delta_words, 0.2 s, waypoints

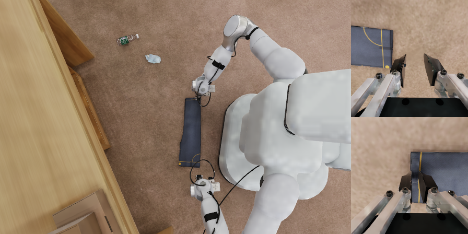R 152 1414 391, -1 100 0, -1 0 -100, 11. L 139 1275 -164, 1 100 -1, 2 -1 -100, 31. Camera 1441, 0 98 18, 100 0 0

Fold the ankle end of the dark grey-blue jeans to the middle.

R left 1 up 2 near 1 ccw 1 close 11 L right 0 cw 1 open 1
